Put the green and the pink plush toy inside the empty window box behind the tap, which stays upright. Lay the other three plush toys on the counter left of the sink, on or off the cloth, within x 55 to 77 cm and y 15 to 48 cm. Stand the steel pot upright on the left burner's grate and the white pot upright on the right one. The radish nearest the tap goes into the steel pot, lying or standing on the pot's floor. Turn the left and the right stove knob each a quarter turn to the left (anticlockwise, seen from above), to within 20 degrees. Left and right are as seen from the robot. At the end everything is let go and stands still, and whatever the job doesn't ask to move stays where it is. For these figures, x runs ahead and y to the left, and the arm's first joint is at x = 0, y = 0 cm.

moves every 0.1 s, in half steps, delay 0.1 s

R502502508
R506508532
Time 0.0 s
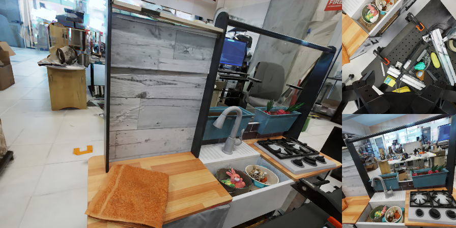C521 R608476309499600499593500464085

R515518568
R526532604
R538550633
R548570656500502500500
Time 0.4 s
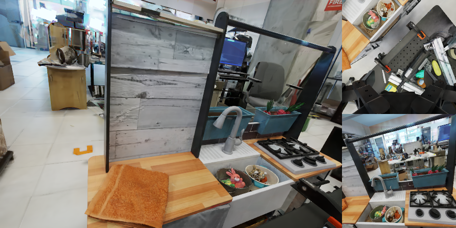C521 R612481325499600499593500464085

R560592672
R569616680501504498500
R579640679
R587664669
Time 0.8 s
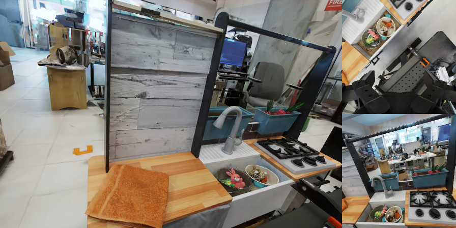C521 R624501357500600500593500462085

R592684656500502500500
R594698639
R591704616
R585704591500502500500
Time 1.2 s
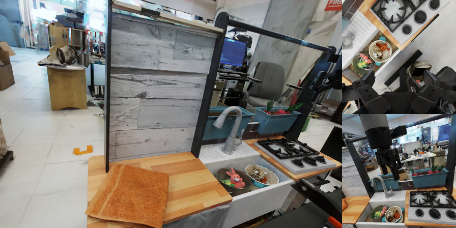C521 R640535384500600500592500462085

R578696568
R567678548
R554650530
R539614517500502500500
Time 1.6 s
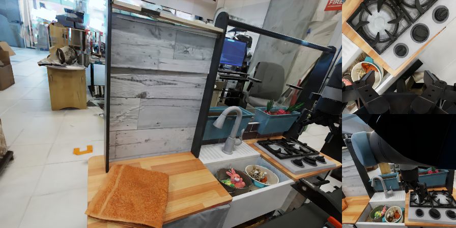C521 R653567395500600500592500461085

R524572507
R511534502
R504512498
R502506497
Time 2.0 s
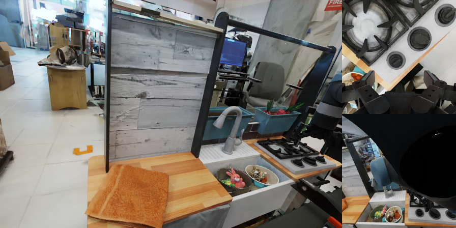C521 R655576396500600501592500460085

R502506497
R502506497
R502506497
R501504498
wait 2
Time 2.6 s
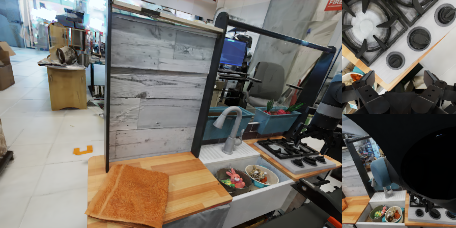C521 R656576396500600500592500460085

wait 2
R500500500498500499460
R500500500498500499460
R498500499500500500460
R498500499500500500475
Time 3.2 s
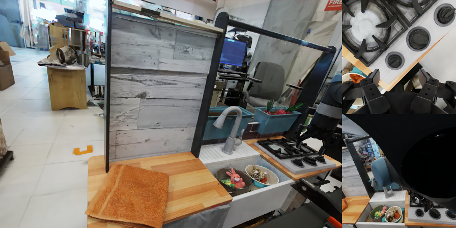C521 R656577396500600500592500460053

R498500499500500500491
hold
hold
hold
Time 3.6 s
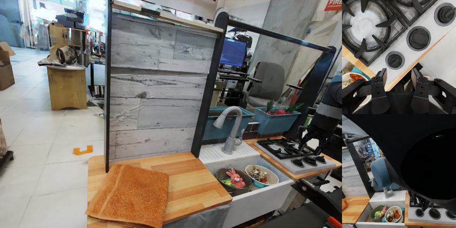C521 R656577396500600500592500460044

R494530506
R487588513
R483612516
R489574510
R495522504
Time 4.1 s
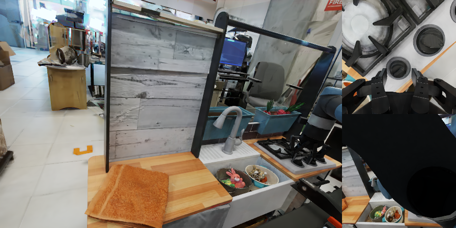C521 R654592397500600500592500460044

hold
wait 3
R502500501500500500491
R500500500500500500491
R500500500500500500492
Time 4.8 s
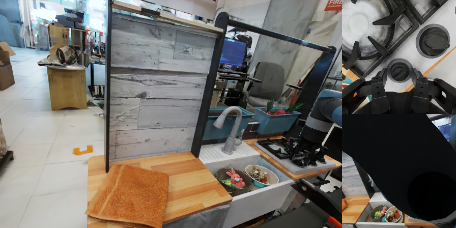C521 R654591398500600500592500460036

hold
R500496496
R502498497
R501496494
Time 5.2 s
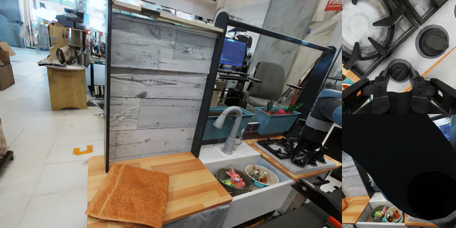C521 R654591397500600500592500460035

hold
R501500498
R501502498
hold
R501504498
R501504498500474500500
R501504498500448500500
R501504498500410500500
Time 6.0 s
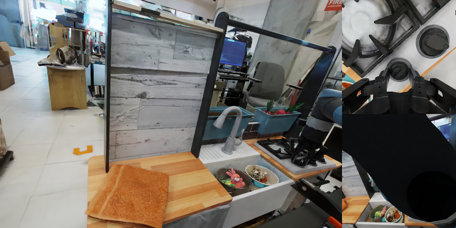C521 R654591397500600500597500474035

R501504498500390500500
R501504498500376500500
R502504497498374499500
R499504497498376499500
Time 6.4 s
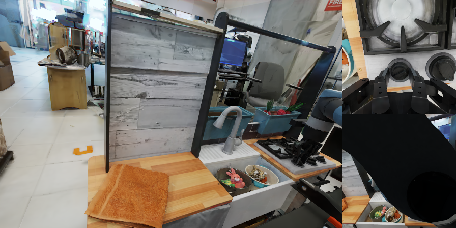C521 R654591398500600501589499546035

R499504497497374501500
R498504499499398502500
R498504496499418502500
R498506496500460500500
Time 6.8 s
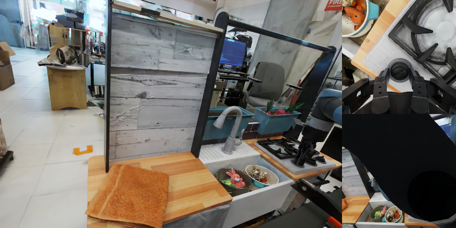C521 R654591398500600500540500591035

R499506495498482499500
R499506495
R498506496
R498506496
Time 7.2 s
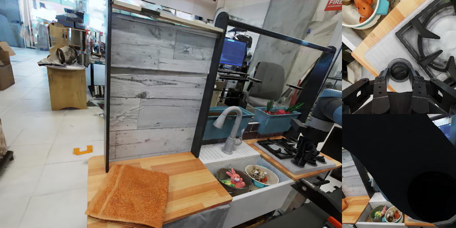C521 R654591398501600500533499594035

R498506496
R498504496
R498504496
R498504496499500502509
R498504496499500502509
R498486496499514502508
R499468497497526501500
R508452502499538502500
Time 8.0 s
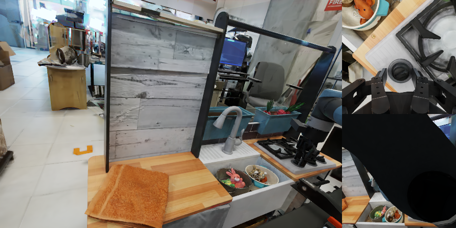C521 R654589397500600500540501592044

R518448509500538500500
R524448515502536501500
R526450516501532498500
R519466511503520499500
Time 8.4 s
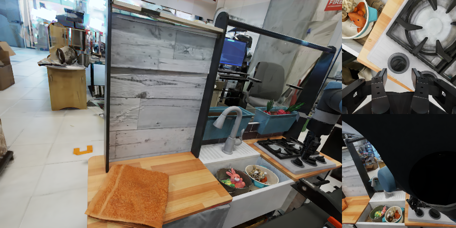C521 R657582398499600499560502580044

R511480509503508499500
R506490506
R506490506
R506490506
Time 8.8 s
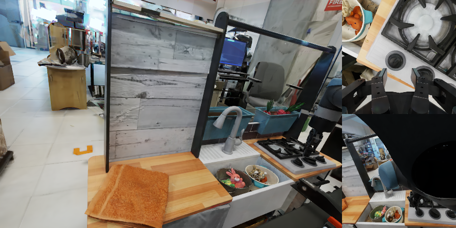C521 R658580398499600499562501578044

R504490505
R502492504
R502494504
R501498503
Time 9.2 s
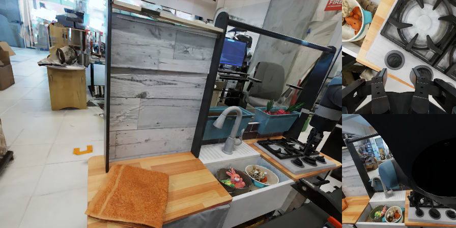C521 R658579399499600500562501578044

R502498501
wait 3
R502502501500504500500
R507502504500510500500
R517504510500522500500
R529506513498534499500
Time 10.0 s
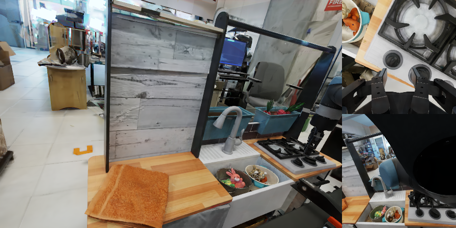C521 R659579400499600501567500574044

R537510516497544501500
R543514517497552501500
R550516518497558501500
R554518519498562499500
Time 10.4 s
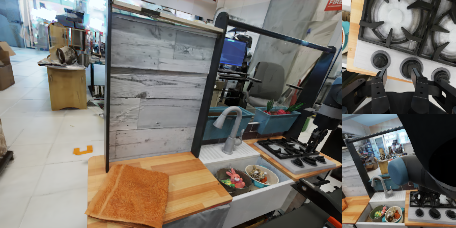C521 R667579404500600500586500550044

R559516519497566501500
R560518517497568501500
R561518516497568501500
R557520514498564499500
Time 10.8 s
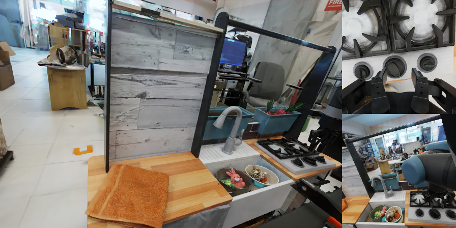C521 R678580408500600500599500510044

R556518513498562499500
R550518509497556501500
R545516506499550502500
R537516504499540502500
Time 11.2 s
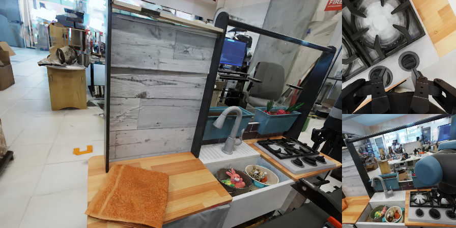C521 R688582411500600501597500474044

R528514503497532501500
R516514500497520501500
R507512497497508501500
R500512496
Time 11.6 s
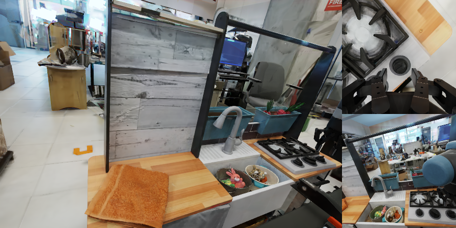C521 R691582412500600501592500460044

R500510496
R500510496
R499510497
R499508497
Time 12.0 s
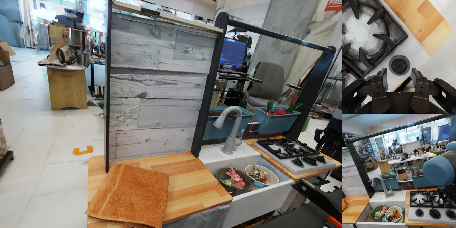C521 R691583411500600500592500460044

R499504497
hold
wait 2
R500518500
R500548500
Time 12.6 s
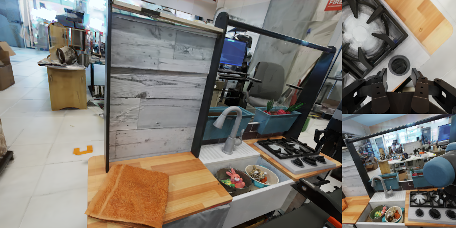C521 R691584411500600500592500460044

R500560500
R499538502
R501510503
R502498504
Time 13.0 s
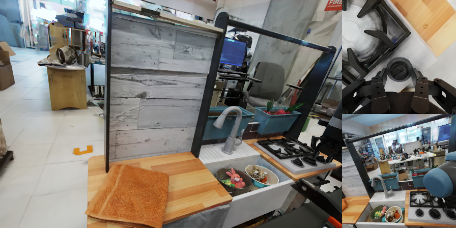C521 R691592411500600499592500460044

R502498504
R501498503
R501498503500500500491
R501498503500500500491
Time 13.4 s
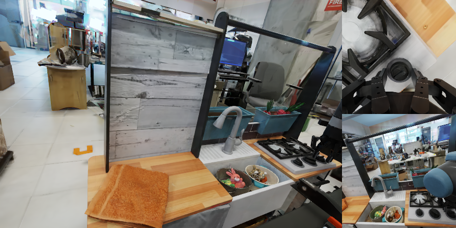C521 R691592411500600500592500460044

R500500500500500500492
hold
R498498496
hold
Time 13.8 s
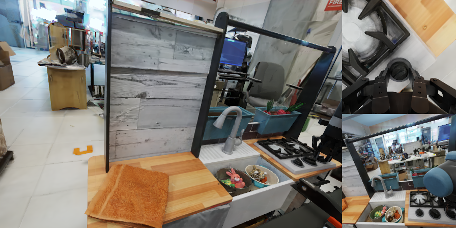C521 R691591411500600500592500460036

R498496496
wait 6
R500500500
R500502500
R500504500
R500504500500474500500
R500504500500448500500
